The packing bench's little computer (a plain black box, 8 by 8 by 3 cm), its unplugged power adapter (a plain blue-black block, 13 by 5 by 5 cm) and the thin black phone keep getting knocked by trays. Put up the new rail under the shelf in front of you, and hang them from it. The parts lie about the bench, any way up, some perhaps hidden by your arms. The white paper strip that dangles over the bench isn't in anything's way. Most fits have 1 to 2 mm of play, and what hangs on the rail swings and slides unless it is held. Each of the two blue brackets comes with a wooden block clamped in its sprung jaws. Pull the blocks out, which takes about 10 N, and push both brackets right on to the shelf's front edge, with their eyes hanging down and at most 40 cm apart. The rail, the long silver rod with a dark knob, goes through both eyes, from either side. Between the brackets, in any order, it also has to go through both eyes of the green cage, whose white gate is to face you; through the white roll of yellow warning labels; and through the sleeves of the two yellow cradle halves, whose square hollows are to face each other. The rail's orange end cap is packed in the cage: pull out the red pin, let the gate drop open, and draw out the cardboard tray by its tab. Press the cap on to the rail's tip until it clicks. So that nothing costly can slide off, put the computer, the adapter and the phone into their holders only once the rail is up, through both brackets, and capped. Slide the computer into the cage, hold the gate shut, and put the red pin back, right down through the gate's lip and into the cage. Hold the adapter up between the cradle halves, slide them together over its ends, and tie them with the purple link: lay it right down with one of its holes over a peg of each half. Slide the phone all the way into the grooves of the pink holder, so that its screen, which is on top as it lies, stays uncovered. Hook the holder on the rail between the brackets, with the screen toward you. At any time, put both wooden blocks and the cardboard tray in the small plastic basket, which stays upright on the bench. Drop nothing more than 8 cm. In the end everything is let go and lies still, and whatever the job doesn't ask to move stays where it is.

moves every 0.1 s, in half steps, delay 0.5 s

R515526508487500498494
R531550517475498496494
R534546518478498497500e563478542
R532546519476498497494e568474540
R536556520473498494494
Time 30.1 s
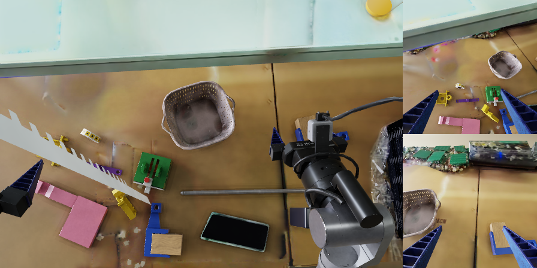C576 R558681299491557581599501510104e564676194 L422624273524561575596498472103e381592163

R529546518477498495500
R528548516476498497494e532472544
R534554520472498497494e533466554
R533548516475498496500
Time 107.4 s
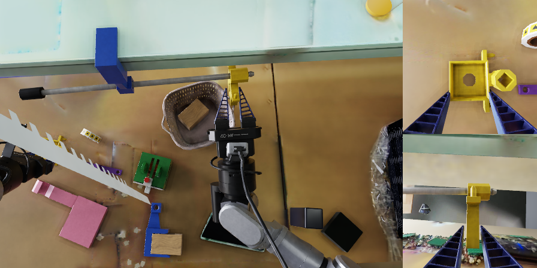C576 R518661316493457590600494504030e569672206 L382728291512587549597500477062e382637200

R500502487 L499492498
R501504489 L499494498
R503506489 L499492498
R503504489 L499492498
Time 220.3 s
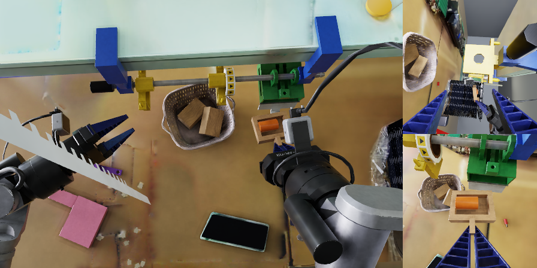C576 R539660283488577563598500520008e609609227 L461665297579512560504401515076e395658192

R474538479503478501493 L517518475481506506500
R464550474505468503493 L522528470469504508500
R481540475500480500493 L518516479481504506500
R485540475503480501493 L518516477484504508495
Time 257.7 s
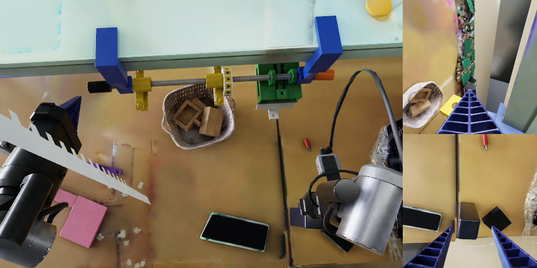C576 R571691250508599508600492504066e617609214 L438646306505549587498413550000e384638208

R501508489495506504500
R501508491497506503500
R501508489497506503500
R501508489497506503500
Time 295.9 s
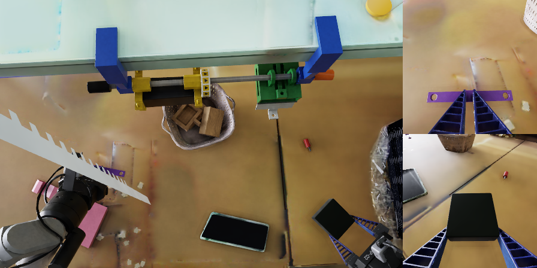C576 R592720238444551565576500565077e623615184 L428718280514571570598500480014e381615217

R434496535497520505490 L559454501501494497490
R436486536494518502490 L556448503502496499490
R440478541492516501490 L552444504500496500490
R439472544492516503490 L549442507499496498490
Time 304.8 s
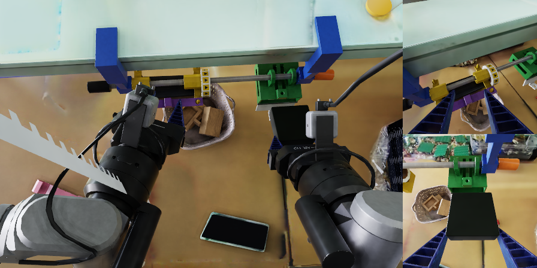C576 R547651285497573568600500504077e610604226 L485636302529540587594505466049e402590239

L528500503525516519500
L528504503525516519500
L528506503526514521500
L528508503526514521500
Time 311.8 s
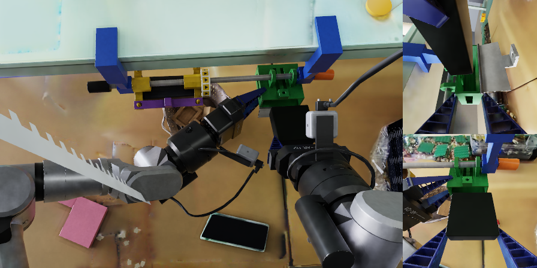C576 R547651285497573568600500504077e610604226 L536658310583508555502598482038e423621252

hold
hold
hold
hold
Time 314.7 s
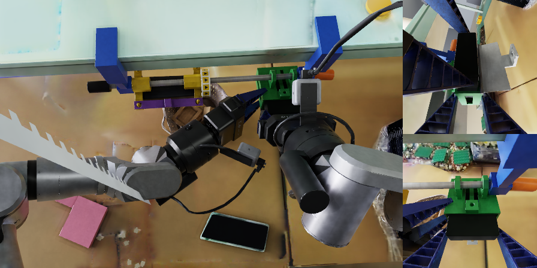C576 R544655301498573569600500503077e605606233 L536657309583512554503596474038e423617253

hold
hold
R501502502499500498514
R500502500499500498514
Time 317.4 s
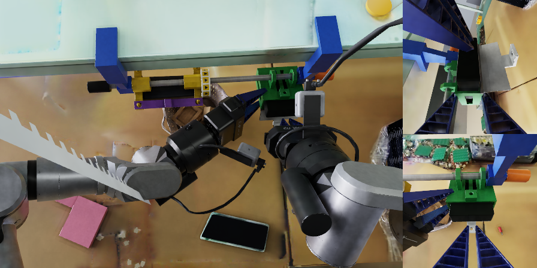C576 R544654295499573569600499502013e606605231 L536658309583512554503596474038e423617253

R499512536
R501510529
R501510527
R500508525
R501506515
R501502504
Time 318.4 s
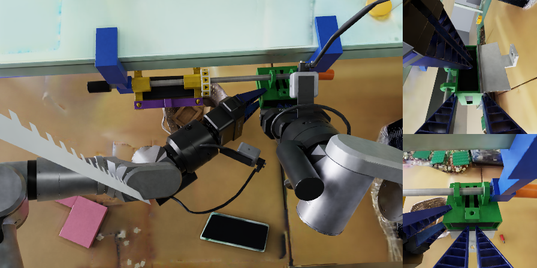C576 R544656304499572569600499502012e603607234 L536658309583512554503596474038e423617253

R501496478
R501496483
R501496485
R502496487
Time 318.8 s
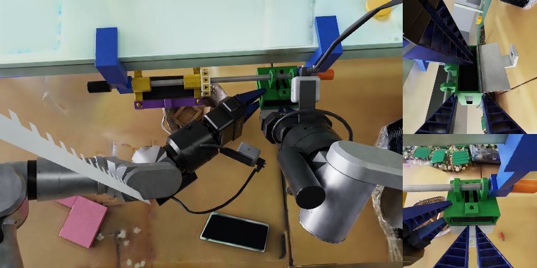C576 R544655302499572569600500502012e604607234 L536658309583512554503596474038e423617253

R502496487
R500496487
R501498489
R500498494
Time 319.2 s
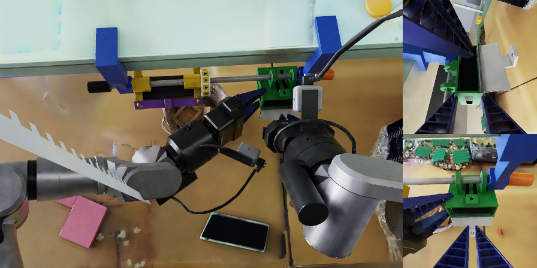C576 R544654297499572569600499502012e605606232 L536658309583512554503596474038e423617253

hold
hold
hold
R505516490489494512500
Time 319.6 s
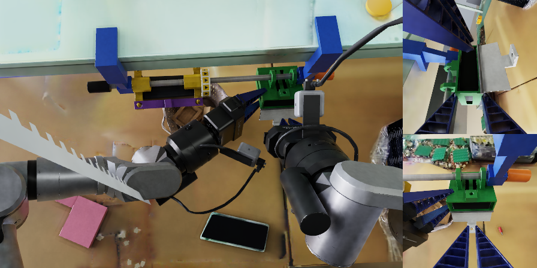C576 R544654295499573569600499502012e606605231 L536658309583512554503596474038e423617253

R510532480480490522500
R521538480477494525494
R518540479475492527494
R521540480477492527492
R521540480477494527500
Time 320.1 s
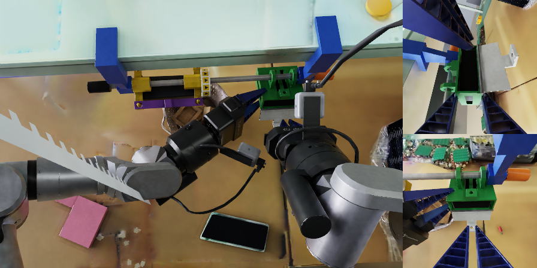C576 R544654294499573569600499502012e606605231 L536658309583512554503596474038e423617253

R520542483477494527500
R522544489480494528500
R522548501485496532500
R523552511488500534500
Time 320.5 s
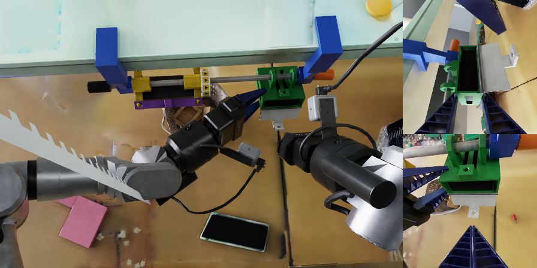C576 R546662288477582553597521510002e615603218 L536658309583512554503596474038e423617253

R524556528497504535500
R521556544505508534500
R522542547509512533500
R521524550511514532500e491584486
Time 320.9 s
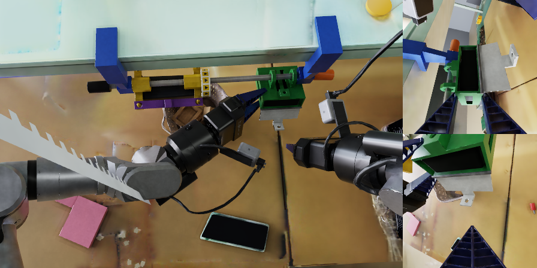C576 R548671284456581537589543513000e618604210 L536658309583512554503596474038e423617253

R523502551509518533500e489576487
R522486547507518534500
R527472548508520531500
R524466547508520531500
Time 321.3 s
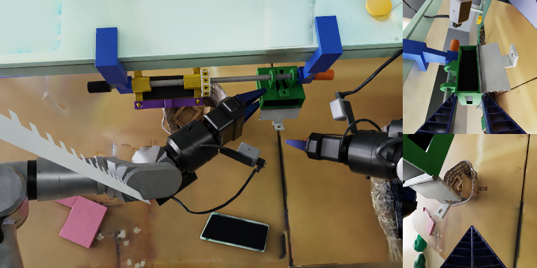C576 R551681290437567538576564513000e619615208 L536658309583512554503596474038e423617253

R523462545508520529500
R523462545506520530500
R501480529504512518500
R480500511501504504500
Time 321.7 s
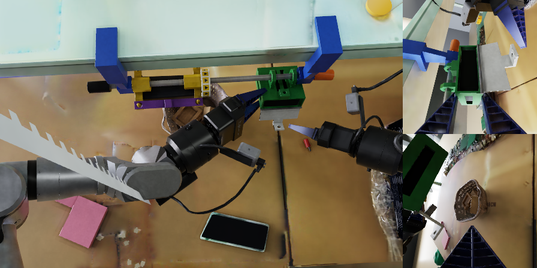C576 R554679300427547550559580510000e617629205 L536658309583512554503596474038e423617253

R466504501
R463502502
R477496482
R491492461
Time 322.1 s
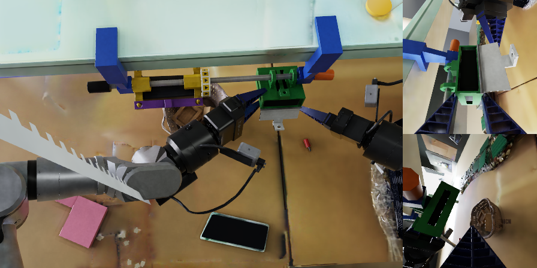C576 R557672309426529561542590508000e614636205 L536658309583512554503596474038e423617253

R499488454e514494453
R497484453e513494456
R495474460
R496468468
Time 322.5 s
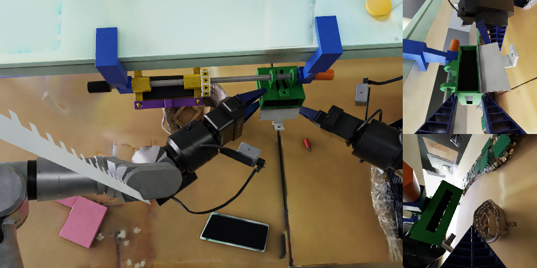C576 R552671309427528562542591508000e614637204 L536658309583512554503596474038e423617253

R496458482
R497456491
R498454501
R499456509
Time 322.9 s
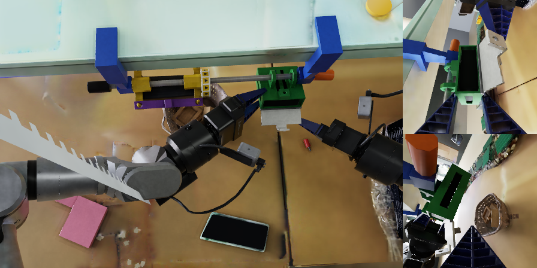C576 R551668301427528562542591508000e617635197 L536658309583512554503596474038e423617253

R499468515
R499482517
R503494514
R503498509
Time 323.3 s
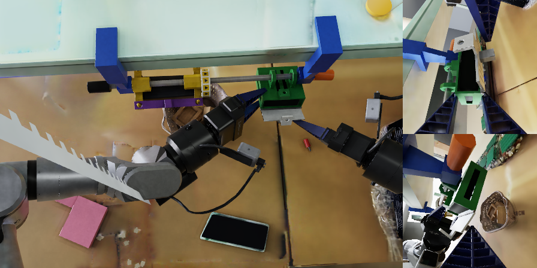C576 R550661297427528562542591508000e619629193 L536658309583512554503596474038e423617253

R503502509
R502506512
R502508512
R502506512
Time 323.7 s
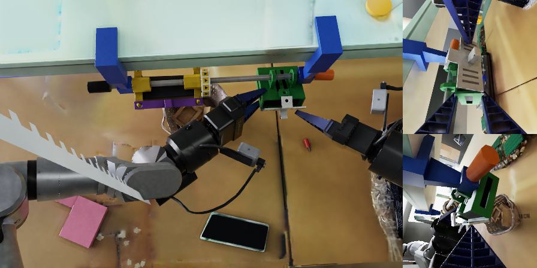C576 R550654300427528562541591508000e620626195 L536658309583512554503596474038e423617253

R503504508
R503504503
R503504503
R503504503
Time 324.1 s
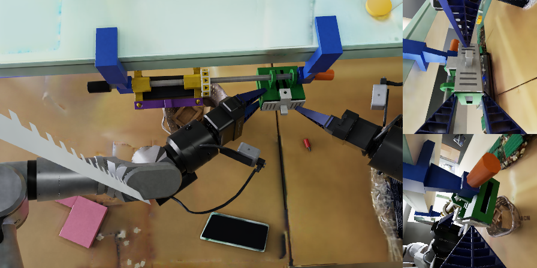C576 R550654302427528562542591508000e620626197 L536658309583512554503596474038e423617253

R503504503
R503504503
R503504503
R503504503
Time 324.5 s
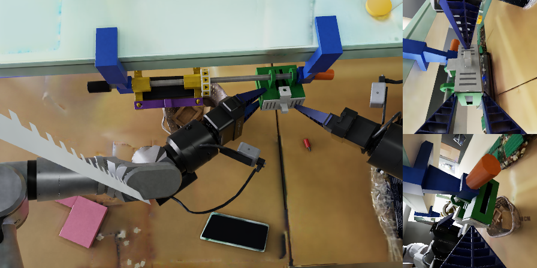C576 R550654303426528561542591508000e620626198 L536658310583512554503596474038e423617253

R503504503
R503504503
R503504503
R503504503
R505504503
R528506484499502496500
R552510468497500492500
R549508465497498492500
R541532478497496486529
R534556487495494478529
R531562492492494477520
R529560492494492477510
R531564492494492475508
R527558491495494478500
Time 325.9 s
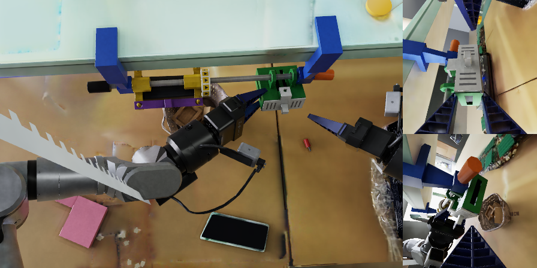C576 R557656298427532561545589508000e621624193 L536658309583512554503596474038e423617253

R525558492494492477500e496508512
R527564491493490473500e496508518
R518544496496494480500
R517548494495494478500
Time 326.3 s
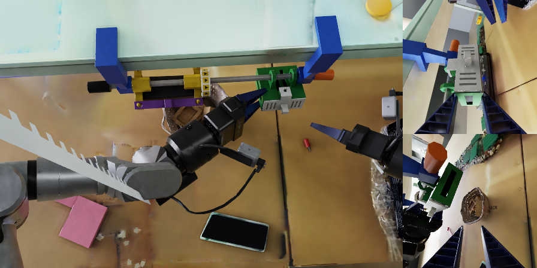C576 R564669295431547555560579507033e621622196 L536658309583512554503596474038e423617253

R523562494494490470500
R515540495496494480500
R511538496494494481500
R518556496492490471500
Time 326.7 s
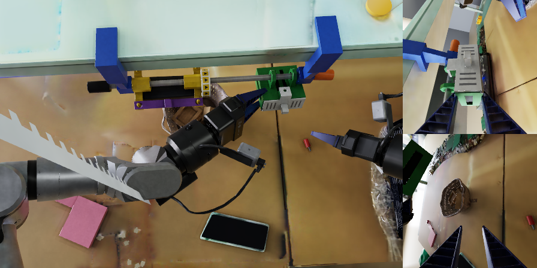C576 R569682294438561549573568508036e620622199 L536658309583512554503596474038e423617253

R518562496491488467500
R518562498491490467500
R516558503493490466500
R514556504493488466500
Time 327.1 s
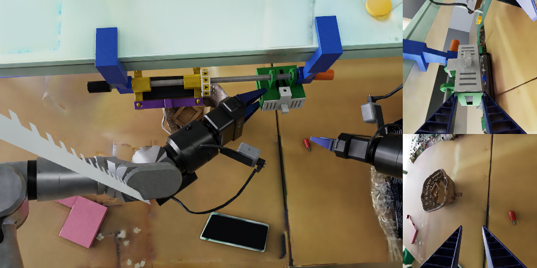C576 R573692293447573544583555510036e619622203 L536658309583512554503596474038e423617253

R508532504496492480500e484522522
R506526506495494485500e484522522
R514532510496494480500
R509532508496494480500
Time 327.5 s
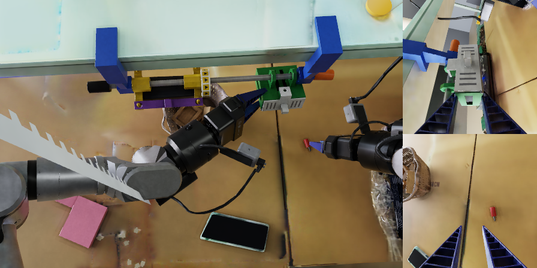C576 R578704293464586536593534514036e617623209 L536658309583512554503596474038e423617253

R505518503496498489500
R503514503497498491500
R508518504496496489500
R505518503497496491500
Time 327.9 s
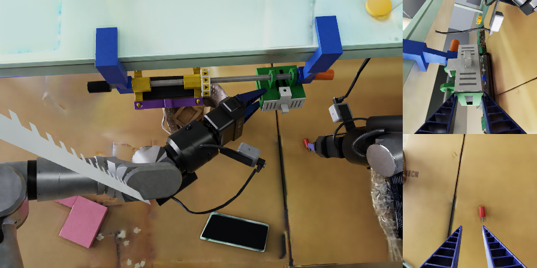C576 R580712294477592531597518519036e613627215 L536658309583512554503596474038e423617253

R508514504497498492500
R505512503497498492500
R505512503497498492500
R504512501497498492500
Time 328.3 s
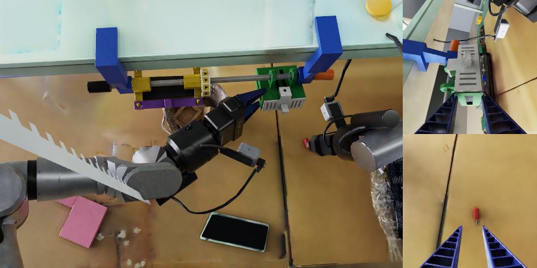C576 R581716295485595529597510521036e611629219 L536658309583512554503596474038e423617253

R504512501497498492500
R502506499
hold
hold
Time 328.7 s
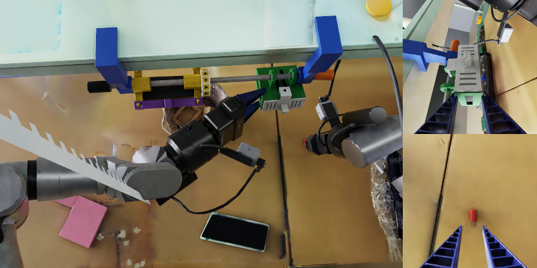C576 R582719296490596526597504523036e608631222 L536658309583512554503596474038e423617253

hold
hold
hold
R501530508500494500500
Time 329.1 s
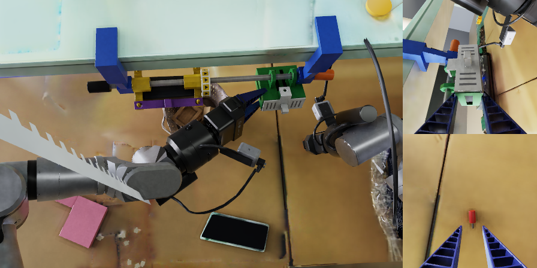C576 R582721296493597525597500524036e606632224 L536658309583512554503596474038e423617253

R500556513500488500500
R499552509500490500500
R500534506
R497526505
R497516503500500500464
R501506502500500500464
R499500503500500500479
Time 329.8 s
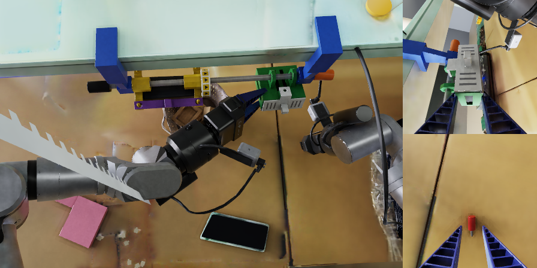C576 R582727298492597525595500530036e604635225 L536658309583512554503596474038e423617253

R496500501500500500487
R496500499500500500487
R497500499500500500487
R497484497
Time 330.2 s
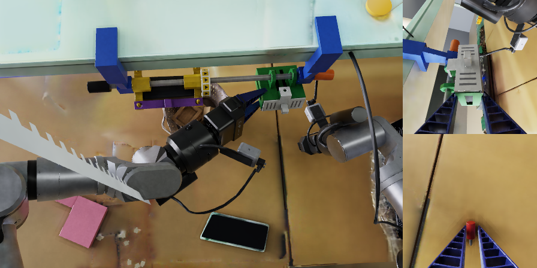C576 R582732299492597525595500530021e601637226 L536658309583512554503596474038e423617253

R498470494
R497458491
R493454485
R494472489
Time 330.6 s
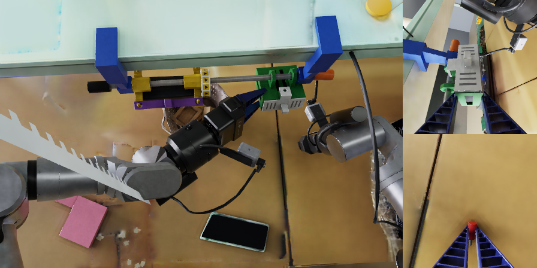C576 R583732299493597525595499530014e601637227 L536658309583512554503596474038e423617253

R494492496
R496500499
hold
hold
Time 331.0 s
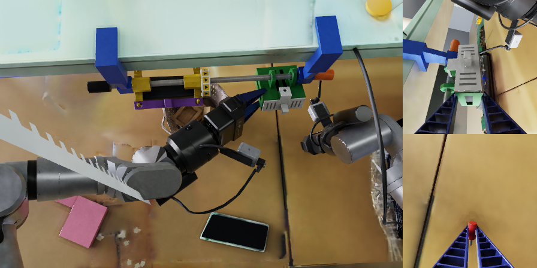C576 R583725297493597525595499530014e604634225 L536658309583512554503596474038e423617253

hold
hold
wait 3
R490468508516502505490
R478436516531504511490
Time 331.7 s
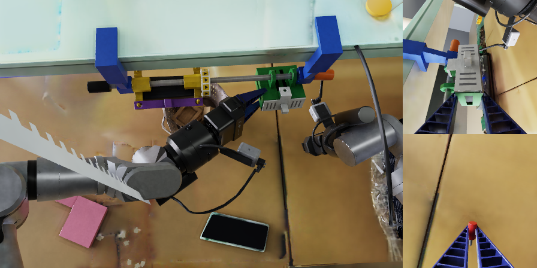C576 R582723296493597525595499530014e606632224 L536658309583512554503596474038e423617253

R472424516535502511490
R469426515537502511490
R471424514537502509490
R470426512535500509490
R470422512537500511490
R472422509537502511490e517498450
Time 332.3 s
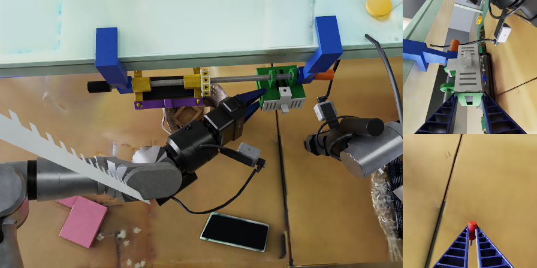C576 R580714299489591539596500527013e611629218 L536658309583512554503596474038e423617253

R473418507535502509490e513508449
R475414506535502509490
R478406503538500506490
R478400499537500504490
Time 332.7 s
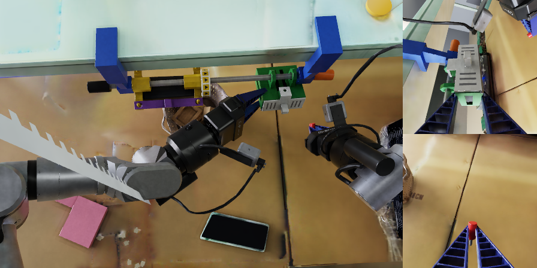C576 R575700303485578560597499525013e617624209 L536658309583512554503596474038e423617253

R483394493537500503490
R490388489536500501490
R482388489536500501490
R470388493539498502490e485550469
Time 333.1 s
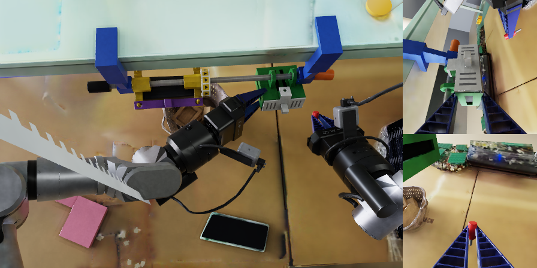C576 R571680306482555582598499522013e620624198 L536658309583512554503596474038e423617253

R439412501534494506490e470578499
R413434512528492509490
R420460512520492508490
R444482508510494505490
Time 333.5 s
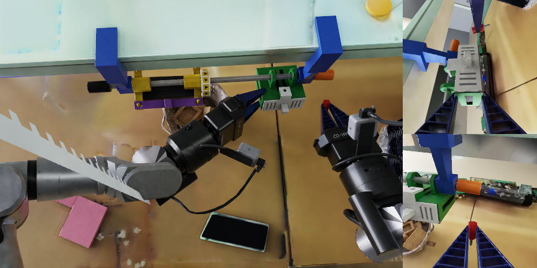C576 R568657306483530594598494520013e620628189 L536658309583512554503596474038e423617253

R462492506506496504490
R470494506505498503490
R476498504504498501490
R480498503
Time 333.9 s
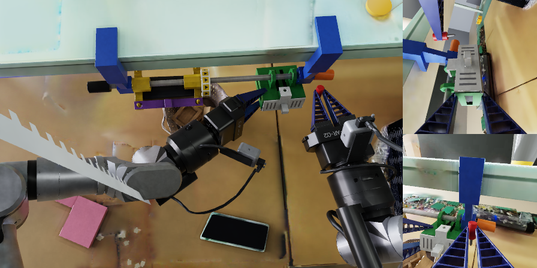C576 R556640307479507598597493521013e614642189 L536658309583512554503596474038e423617253

R484498503503498501490
R486496503
R486500503503498501490
R488498502
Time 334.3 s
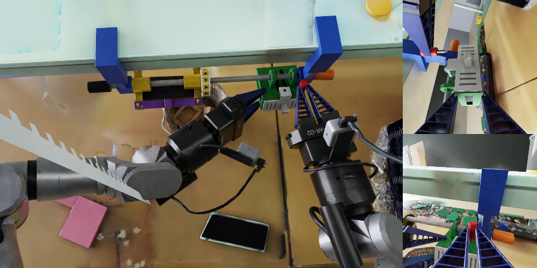C576 R548638308477502597597494523013e610648194 L536658309583512554503596474038e423617253

R488500502
R490498501503500501490
R496500499
hold
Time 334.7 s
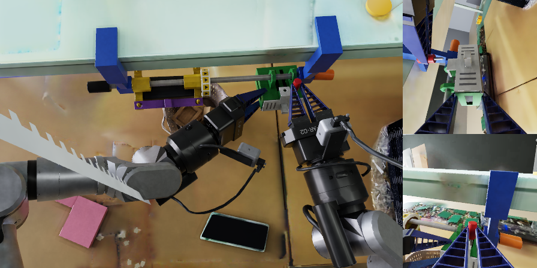C576 R545637309476500597597495524013e608651195 L536658309583512554503596474038e423617253

hold
hold
hold
R497506505498498501490
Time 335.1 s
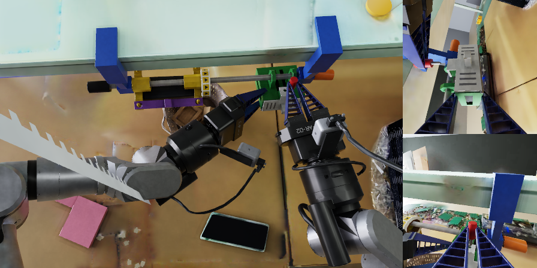C576 R544637310476498597597495524013e606652196 L536658309583512554503596474038e423617253

R497510509496498499490
R496512514494500500490
R496512514
R496506508
hold
R499504498
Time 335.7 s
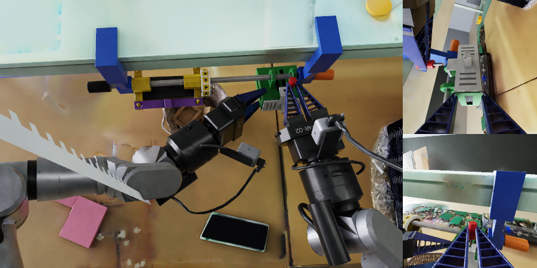C576 R544638310475499597597496525013e606652196 L536658309583512554503596474038e423617253

R499508496
R499512496
R499512496
R499512496499492503490
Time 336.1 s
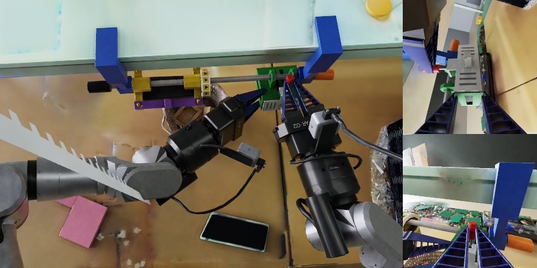C576 R543640312475501597597496525013e606652199 L536658309583512554503596474038e423617253

R499512496497482505490
R501512497497480505490
R501514497499480504490
R501512497499490503490
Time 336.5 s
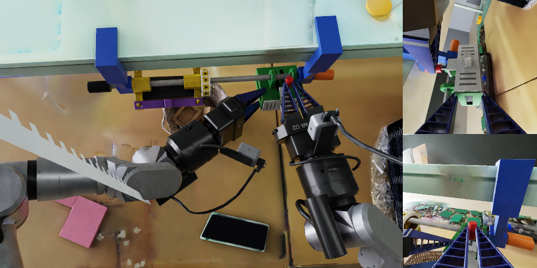C576 R543641312475501597597496525013e606652197 L536658309583512554503596474038e423617253

R504508499
hold
hold
hold
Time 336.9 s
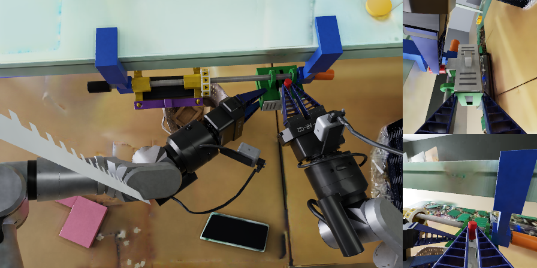C576 R543643311463500593593499537013e610648194 L536658309583512554503596474038e423617253

R500502500501500502520
R500500500500500500520
R500500500500500500514
hold
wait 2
